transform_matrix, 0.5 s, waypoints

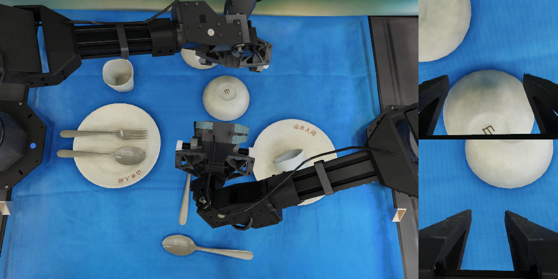R 17 -16 75, 76 -5 -65, -8 -100 -2, 29. L 199 -54 79, 31 -4 -95, -13 -99 1, 66. Camera -137 6 678, 24 -2 -97, 1 -100 2
right matrix: 0.649 -0.082 0.756 0.017 -0.071 -0.996 -0.048 -0.016 0.758 -0.023 -0.652 0.075; gripper: 0.029
left matrix: 0.942 -0.128 0.312 0.199 -0.120 -0.992 -0.045 -0.054 0.315 0.005 -0.949 0.079; gripper: 0.066

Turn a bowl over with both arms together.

right matrix: 0.631 -0.139 0.763 0.022 -0.097 -0.990 -0.100 -0.033 0.770 -0.011 -0.638 0.073; gripper: 0.030
left matrix: 0.941 -0.129 0.313 0.199 -0.120 -0.992 -0.046 -0.054 0.316 0.006 -0.949 0.079; gripper: 0.067
